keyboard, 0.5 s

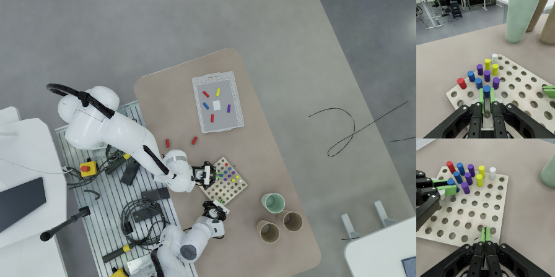R 59 1408 -119, 40 76 51, 79 0 -62, 0. L 58 1399 11, 86 50 -3, -4 0 -100, 12. Camera 1437, 0 99 14, 100 0 0

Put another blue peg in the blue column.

L> f9 x12
